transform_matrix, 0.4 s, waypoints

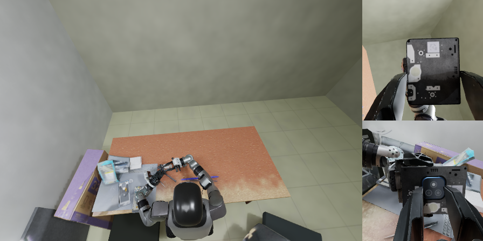R 256 148 184, -33 94 -11, 91 35 22, 21. L 245 165 173, 64 -64 43, -34 27 90, 54. Camera -121 11 1121, 65 2 -76, 0 -100 -3
right matrix: -0.240 0.912 -0.333 0.256 0.029 0.350 0.936 0.148 0.970 0.215 -0.110 0.184; gripper: 0.021
left matrix: 0.690 -0.339 0.639 0.245 0.722 0.273 -0.636 0.165 0.041 0.900 0.433 0.173; gripper: 0.054

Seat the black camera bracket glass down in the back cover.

right matrix: -0.239 0.912 -0.332 0.256 0.029 0.349 0.937 0.148 0.971 0.214 -0.110 0.184; gripper: 0.043
left matrix: 0.691 -0.330 0.644 0.246 0.722 0.264 -0.640 0.165 0.041 0.906 0.420 0.172; gripper: 0.047
